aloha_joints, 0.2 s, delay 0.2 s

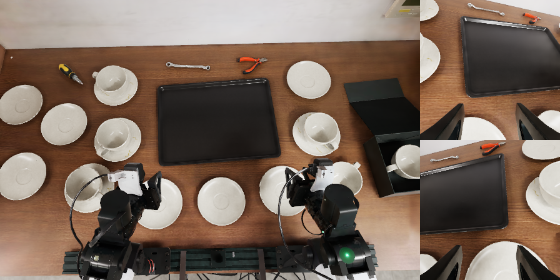R joints 7 16 15 -30 -7 14, 219 -202 153, 83 21 -52, 8 -96 -27, 49. L joints -11 17 15 -28 6 -15, 218 191 156, 83 -25 -50, -13 -95 27, 48. Camera 31 24 920, 35 1 -94, -2 -100 -1
[-0.187, 0.297, 0.269, -0.491, 0.100, -0.267, 0.51, 0.125, 0.286, 0.266, -0.527, -0.114, 0.252, 0.51]

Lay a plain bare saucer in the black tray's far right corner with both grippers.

[-0.150, 0.775, 0.337, -0.592, 0.572, -0.429, 0.30, 0.136, 0.773, 0.334, -0.603, -0.574, 0.417, 0.30]
